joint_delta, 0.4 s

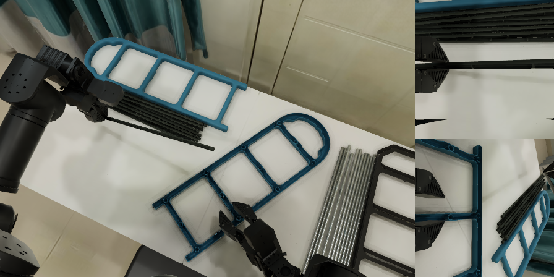R joints -37 -51 94 -119 -47 14 -20, 293 27 62, 39 67 -63, 86 -50 0, 35. L joints -4 43 11 -93 -50 -4 -96, 385 482 104, 7 6 -100, -100 -2 -7, 9. Camera 150 28 888, 35 16 -92, 42 -91 0

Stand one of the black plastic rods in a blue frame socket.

R513443486397476587463499 L563500539399611595495491
